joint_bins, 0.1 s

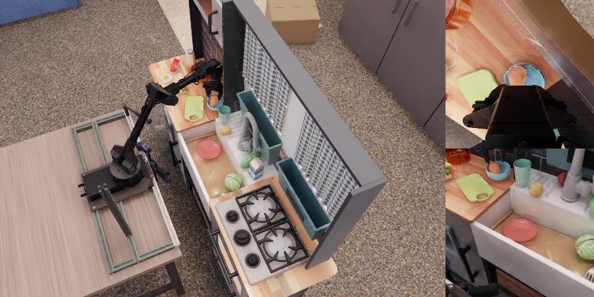R joints 25 46 -35 0 81 -20, 411 189 63, -4 -2 -100, 71 -71 -1, 37. Camera 27 -741 1214, 22 50 -84, 91 -42 -1

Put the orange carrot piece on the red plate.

128 129 132 128 124 128 176
